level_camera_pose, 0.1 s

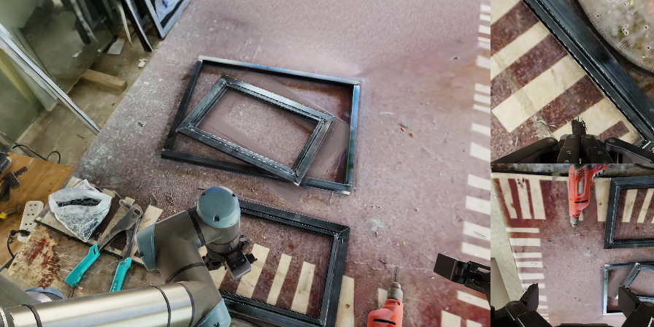R 340 583 186, 16 88 46, -94 0 33, 87. L -48 957 332, 0 100 0, -85 0 -53, 0. Camera 1011, 0 84 54, 100 0 0
R585646297516588546406500533087 L488739333500600500415500447000

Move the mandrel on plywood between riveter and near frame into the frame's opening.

L496746334500600500410500457000
